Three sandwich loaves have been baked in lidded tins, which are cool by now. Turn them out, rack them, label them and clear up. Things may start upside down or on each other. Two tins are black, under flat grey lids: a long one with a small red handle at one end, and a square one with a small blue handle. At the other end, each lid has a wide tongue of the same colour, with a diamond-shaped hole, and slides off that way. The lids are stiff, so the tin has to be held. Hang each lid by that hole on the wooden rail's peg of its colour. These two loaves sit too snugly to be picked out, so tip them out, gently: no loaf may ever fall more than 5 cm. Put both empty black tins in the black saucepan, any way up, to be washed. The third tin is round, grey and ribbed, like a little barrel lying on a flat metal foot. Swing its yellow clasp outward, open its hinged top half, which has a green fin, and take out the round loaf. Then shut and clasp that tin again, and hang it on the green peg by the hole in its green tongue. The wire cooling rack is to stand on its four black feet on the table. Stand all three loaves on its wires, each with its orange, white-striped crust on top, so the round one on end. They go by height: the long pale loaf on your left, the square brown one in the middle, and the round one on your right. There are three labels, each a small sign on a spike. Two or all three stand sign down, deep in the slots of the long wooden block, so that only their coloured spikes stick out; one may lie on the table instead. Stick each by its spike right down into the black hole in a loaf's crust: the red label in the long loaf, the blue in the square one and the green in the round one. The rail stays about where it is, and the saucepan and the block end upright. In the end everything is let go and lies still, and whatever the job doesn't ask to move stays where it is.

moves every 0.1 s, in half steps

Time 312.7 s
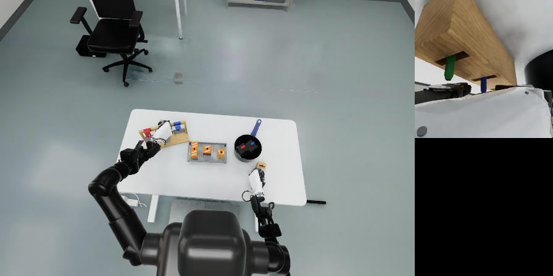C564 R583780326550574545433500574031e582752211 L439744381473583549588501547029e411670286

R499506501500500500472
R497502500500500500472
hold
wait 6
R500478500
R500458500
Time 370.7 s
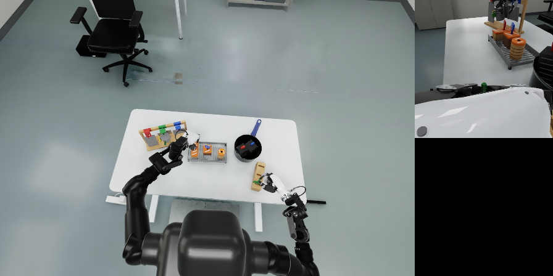C564 R576762312409531529531502595006e605734207 L487763365542590488531498595023e423717292

R476474518506508535499 L523484475487494466500
R473474518505508537499 L526482475487494466500
R473474518505508537499 L527482474487494466500
R473474518506508535499 L526480475487492466500
R473474518508506537499 L525480474487492466500
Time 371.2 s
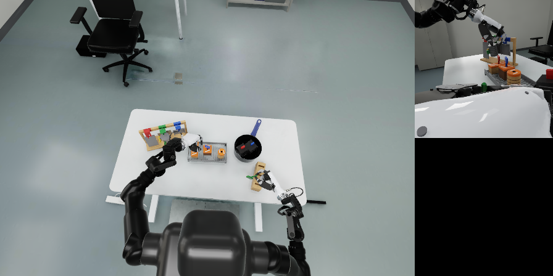C564 R568755317407496536536509593006e598741208 L495755358572567482524501597023e420723287

R473472518506506538499 L527480474485494467500
R474472516505506537499 L529480472484494466500
R474470516505506537499 L532476472484492466500
R474470516505506537499 L532476472484492466500
R474468516505506537499 L534474472484494466500
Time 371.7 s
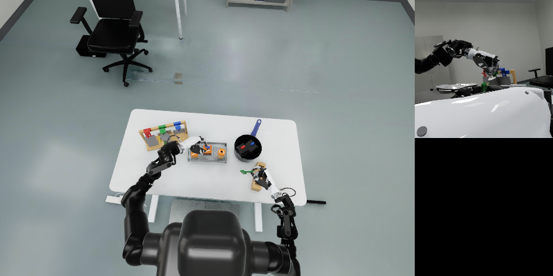C564 R561747321416464540536517592006e591747210 L502748352590538481518508598023e419730282

R474468516503506538499 L534474472482494467500e497516486
R473468518503506538499 L534474472482494467500e497514486
R471468516502506537499 L529472478484492469500
R473468515503504538499 L532472475482492467500
R473466515503504538499 L536472471482494467500
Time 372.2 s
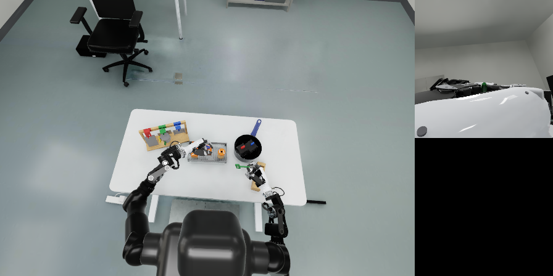C564 R555738325435437542533526591006e581752213 L510739347598506484515518597023e420735278

R473466518502506537498 L536472471482494467500e500514486
R471464516503504538498e484508512 L537470472481494466500e497510489
R471462516503504538498e493504513 L529466478482494467500
R474468516502504534498 L532466475482494467500
R474462516502506537498 L533464471482494464500
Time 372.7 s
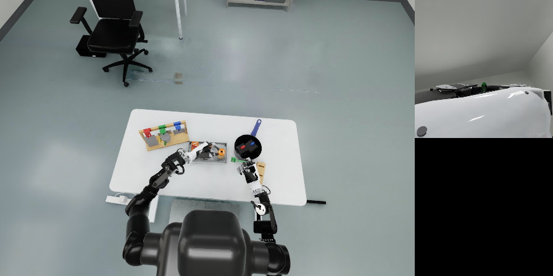C564 R548730329461419543527535590006e575755216 L518731341596474492516530594023e422740274

R474462516503506538498e474510519 L533462468482496464500e505514485
R473458515503506538498e483508522 L529464469481496466500e499508490
R470462515501504535498 L520464478482492470500
R480474508502502523498 L514480483489496483500
R491490503501500507498e496502507 L509494489496500493500e500502497
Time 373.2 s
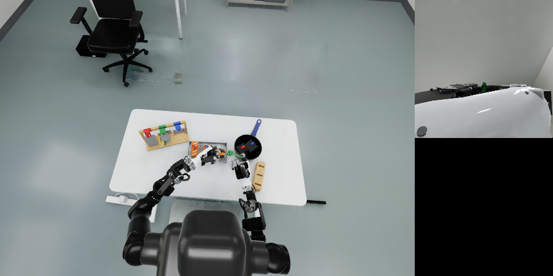C564 R543722332486411543520540590006e567757220 L524724335588452501520538590023e424744270

Re508500503
hold
L501496499
L501496499
hold
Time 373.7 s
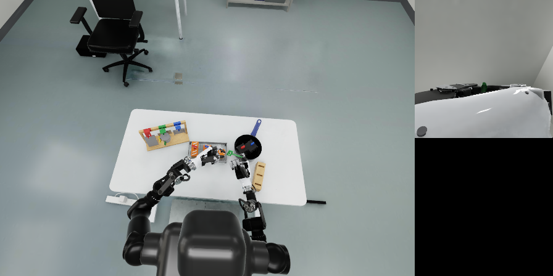C564 R543722332486411543520540589006e568757220 L524724335587451501520538590023e424743271

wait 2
L507496499
L513492499
L516492499
L513494499503502500500e491480522
L511496500e484476524
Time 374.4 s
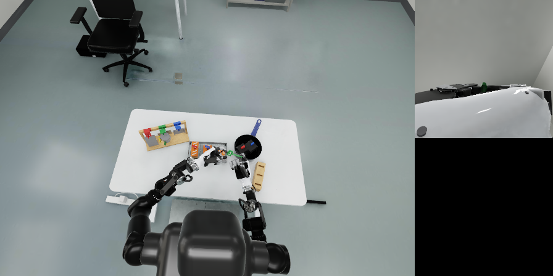C564 R543722332486411543520540590006e568757220 L527722334587451500522538590023e424741273

L501494510
L506496506
L506498503
L508498500
L508498500e495484515
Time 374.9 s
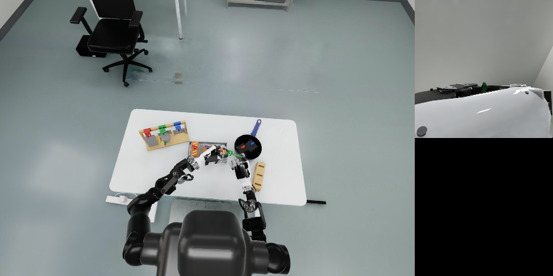C564 R543722332486411543520540590006e568757220 L529721335587451500521537590023e424739276

L510498502e494482517
L504494507
L503498503
L504498501
L507498502
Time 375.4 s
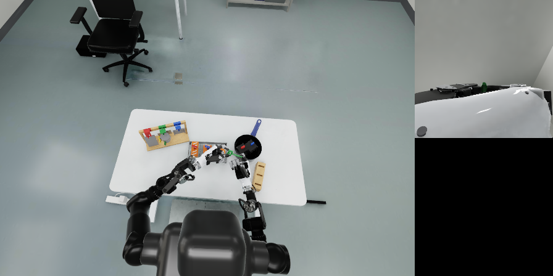C564 R543722332486411543520540590006e568757220 L530720335587451500521537591023e424737278

L508498500
L508498500e500488511
L508500500e497486511
L500498506501500501474
L499500504500500500474
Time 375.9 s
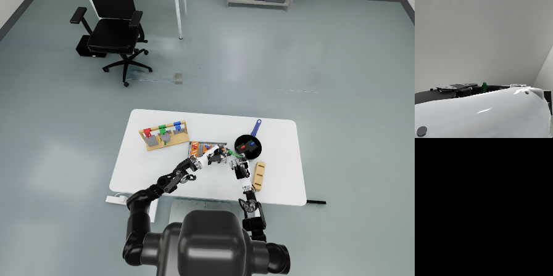C564 R543722332486411543520540590006e568757220 L532719335587451499521537590006e424735280

hold
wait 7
R503500500500502500527
R503500500500500500527
R500500500501500501515
R497500500500500500505
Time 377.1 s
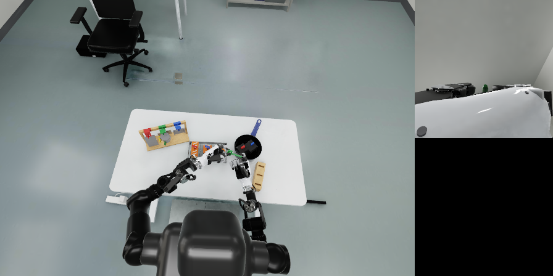C564 R543722332486411543520540589022e568757220 L532719336587451500521537590006e424735280

hold
R496498499
R496500499
R499514493
R500526486
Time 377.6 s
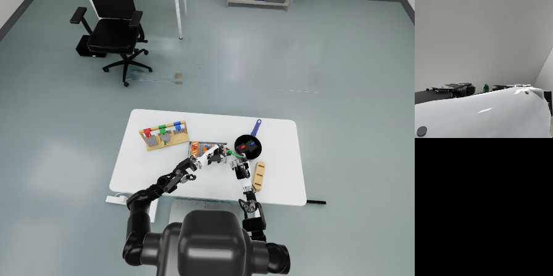C564 R544723331487410543521539590022e569757219 L532719336587451500521537590006e424735280

R502532487e534492489
R499520493e544492499
R497516494
R499514493
R499518493e530492502
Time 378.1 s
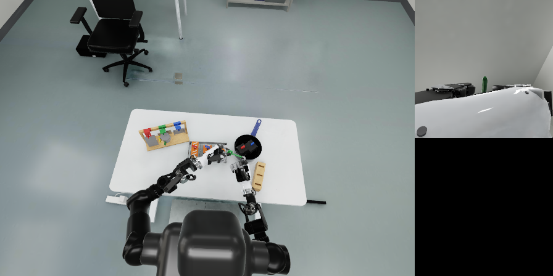C564 R544727329487411543521540589023e574756218 L532719335587451500521537590006e424735280

R499518493e537490504
R497516494
R499514493
R499512493
R497508497e518494505
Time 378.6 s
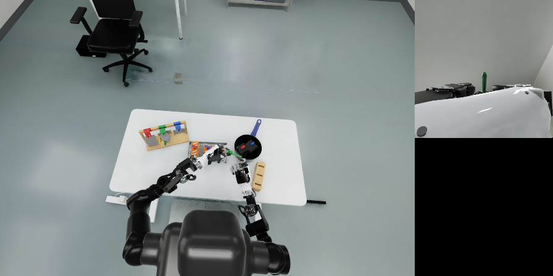C564 R545730328487411543521540589023e578754217 L532719335587451500521537590006e424735280

R496502499e518496507
R497502500
R497500500
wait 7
R498534477493494513500e500496477
R503590434478486538500e500484434
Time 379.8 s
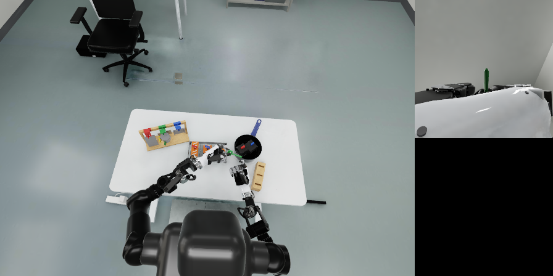C564 R544735324493411545513544589023e581753216 L532719335587451500521537590006e424735280

R509606422471488542500e499478421
R507562455483498519500e498486455
R502518487496500504500
hold
hold
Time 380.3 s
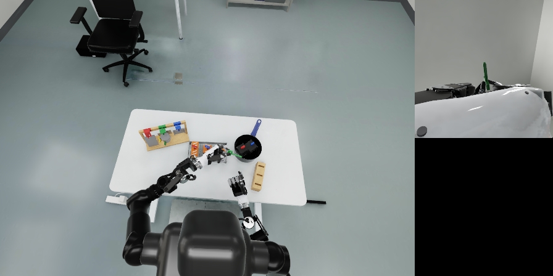C564 R545745316503416554504554584023e580751207 L532719335587451500521537590006e424735280

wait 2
L509508497506504506499e503494506
L531528495519512523499e512480524
L551558498534522545499e527458546
L558582505548530565499e541438560
L538600528556532582499e551420565
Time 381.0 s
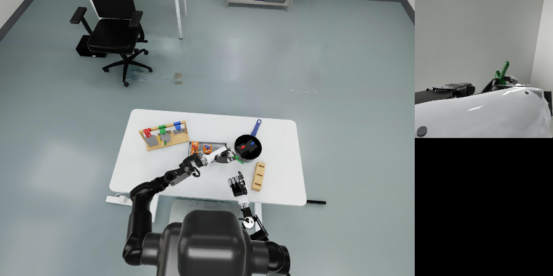C564 R545746316503416554504554584023e580751207 L541737334596493473527520594006e429726289

L500602558559530590499e555408561
L460584591559522593499e556404549
L430548612553510587499e550410535
L427512603542504570499e542426523
L452492568526502542499e528452512
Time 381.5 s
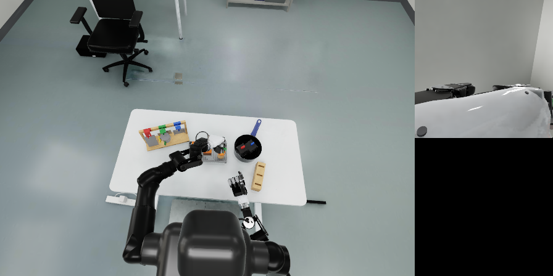C564 R545746316503416554504554584023e580751207 L527755356566571476533502594006e440706298

L485490528511500514499e513480504
L501496504
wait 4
L501504499
L501506499
L501510499
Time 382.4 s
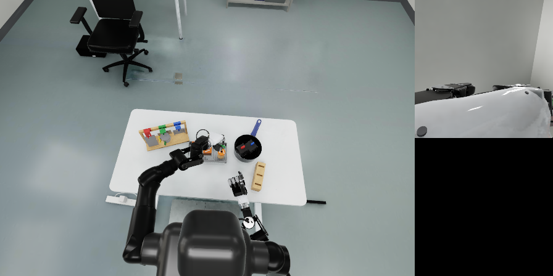C564 R545746316503416554504554584023e580751207 L526755358563574478533500594006e442704299

L501510499
L500512500
L499510501
L499510501e501490501
L499510501e501488501
